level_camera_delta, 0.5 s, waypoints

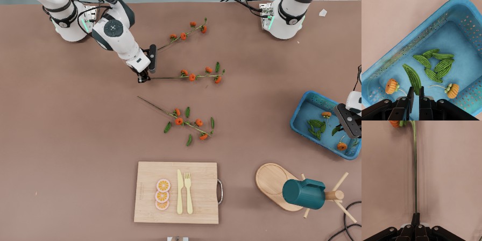R -182 1042 588, 20 98 -1, -2 0 -100, 1. L 611 953 308, -1 100 1, -31 -1 95, 13. Camera 1059, -2 94 34, 100 2 0

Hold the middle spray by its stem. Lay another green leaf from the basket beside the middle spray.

R500500500501500500499 L493499499499499499487
